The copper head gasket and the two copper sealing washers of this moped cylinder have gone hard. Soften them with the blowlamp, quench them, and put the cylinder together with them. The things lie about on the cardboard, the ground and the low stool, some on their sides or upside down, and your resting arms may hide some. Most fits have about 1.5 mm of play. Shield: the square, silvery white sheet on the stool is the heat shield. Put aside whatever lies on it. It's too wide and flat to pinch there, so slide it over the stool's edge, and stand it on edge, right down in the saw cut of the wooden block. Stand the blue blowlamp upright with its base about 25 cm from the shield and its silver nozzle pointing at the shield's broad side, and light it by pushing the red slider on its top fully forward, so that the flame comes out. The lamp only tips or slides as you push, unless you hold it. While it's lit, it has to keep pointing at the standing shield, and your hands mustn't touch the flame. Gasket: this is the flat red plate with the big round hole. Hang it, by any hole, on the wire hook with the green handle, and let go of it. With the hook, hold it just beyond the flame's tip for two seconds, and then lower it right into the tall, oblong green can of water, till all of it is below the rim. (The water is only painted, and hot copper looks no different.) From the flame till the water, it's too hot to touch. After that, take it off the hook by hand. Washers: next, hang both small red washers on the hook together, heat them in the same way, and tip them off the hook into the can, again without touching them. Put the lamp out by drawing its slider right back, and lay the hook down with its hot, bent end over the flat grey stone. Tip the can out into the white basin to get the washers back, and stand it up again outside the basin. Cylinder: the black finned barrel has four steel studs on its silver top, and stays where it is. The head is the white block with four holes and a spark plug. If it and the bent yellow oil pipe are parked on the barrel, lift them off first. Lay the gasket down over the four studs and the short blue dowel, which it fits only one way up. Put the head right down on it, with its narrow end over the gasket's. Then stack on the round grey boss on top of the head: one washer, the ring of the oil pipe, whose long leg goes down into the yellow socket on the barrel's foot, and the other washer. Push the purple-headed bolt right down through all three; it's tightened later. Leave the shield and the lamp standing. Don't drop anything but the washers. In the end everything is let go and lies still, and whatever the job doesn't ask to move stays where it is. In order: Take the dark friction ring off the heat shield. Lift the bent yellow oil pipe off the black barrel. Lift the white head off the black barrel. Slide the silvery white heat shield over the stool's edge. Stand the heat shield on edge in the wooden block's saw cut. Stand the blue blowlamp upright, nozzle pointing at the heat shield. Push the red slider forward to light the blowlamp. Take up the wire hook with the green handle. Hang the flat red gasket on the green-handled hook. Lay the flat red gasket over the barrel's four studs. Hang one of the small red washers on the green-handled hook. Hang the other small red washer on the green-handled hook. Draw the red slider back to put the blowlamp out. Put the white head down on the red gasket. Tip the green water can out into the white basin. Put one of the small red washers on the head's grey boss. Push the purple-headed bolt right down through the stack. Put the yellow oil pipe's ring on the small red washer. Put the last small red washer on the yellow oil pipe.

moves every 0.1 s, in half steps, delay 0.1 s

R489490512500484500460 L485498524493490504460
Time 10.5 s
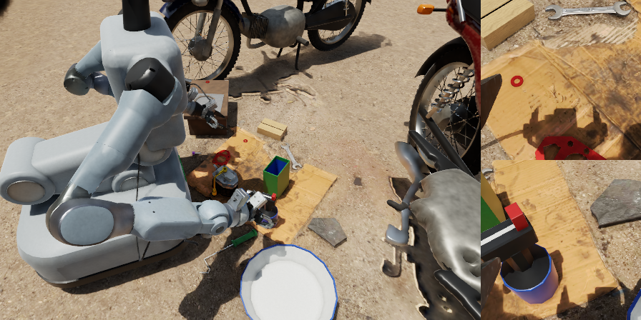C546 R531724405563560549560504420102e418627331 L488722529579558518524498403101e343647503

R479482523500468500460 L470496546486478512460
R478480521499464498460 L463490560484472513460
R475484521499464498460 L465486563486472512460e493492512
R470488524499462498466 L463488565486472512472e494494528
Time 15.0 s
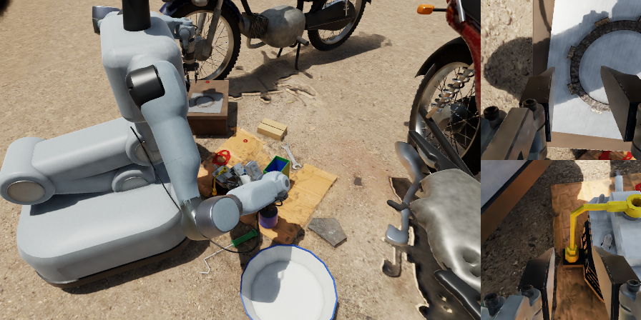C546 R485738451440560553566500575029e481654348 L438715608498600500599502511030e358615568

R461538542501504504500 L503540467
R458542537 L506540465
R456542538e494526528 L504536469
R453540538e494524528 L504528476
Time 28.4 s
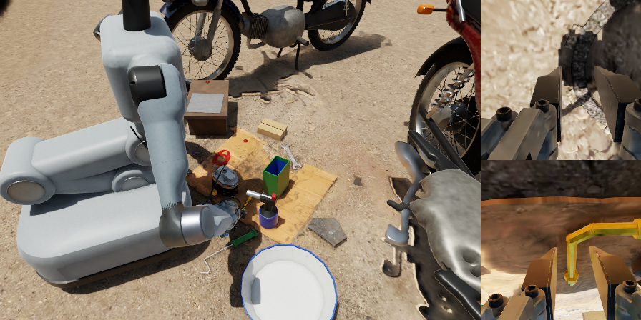C546 R506779446527571565413488549026e468654344 L385779604497600499600503509023e359622567

R498504494
R498504494
R498504494
R498504494
R498504494
R498504494
R498504494
R498504494
R498504494
R498504494
R498504494 L501470497499498498500
R498504494 L502440496499496496500
R498504494 L501448497
R498504494 L503454479497496492476
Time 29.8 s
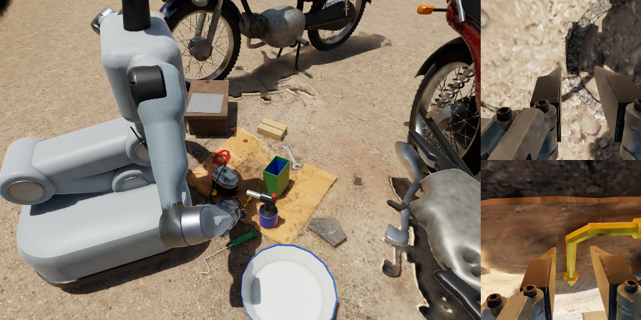C546 R505779446527571565413488549027e468654344 L385771604499600499599501511023e358614568

R498504494 L510444467493488483476
R498504494 L503444472493488486487
R498504494 L505446468493486483500
R498504494 L515442461492482477500
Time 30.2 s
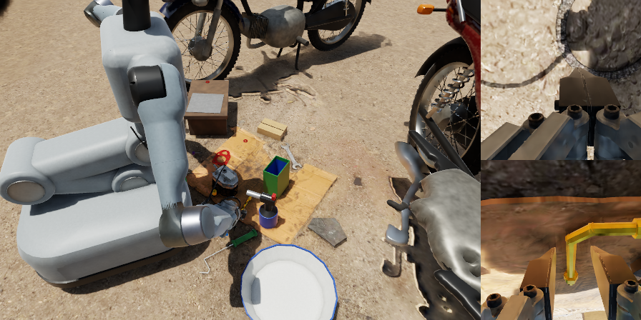C546 R505779446527571565413488549027e468654344 L389760599513599495597489521000e354604567

R498504494 L504462469495488484500e458480461
R498504494 L508460476495488484500e458486454
R498504494 L522448469492482477500
R498504494 L514460477495486482500
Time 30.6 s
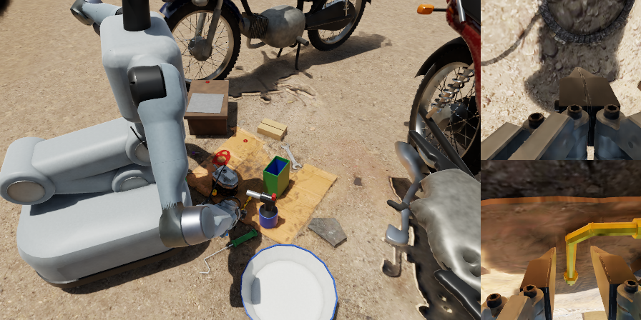C546 R505779446527571565413488549027e468654344 L391750592528596492591476533000e346599559

R498504494 L517460475496488483500
R498504494 L531450470494484480500
R498504494 L522456471493486483500
R490482471498502504500 L537450469496486479500e466490444
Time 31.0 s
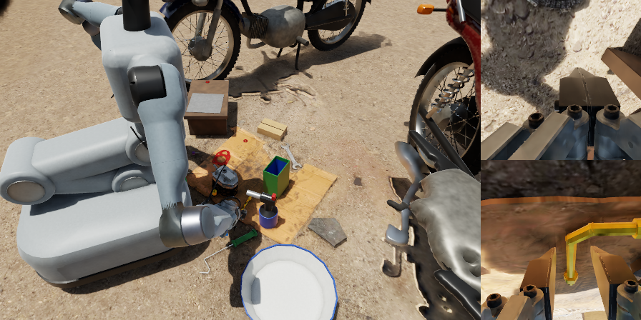C546 R505779446527571565413488549027e468653342 L396741587541591492584467543000e339595550

R482458450497504507500 L554436462495482474500e460492428
R484448453497514514532 L560440463495482477500
R487448473498524523532 L559450473498488482500
R492452488499526524522 L556456476499490484500
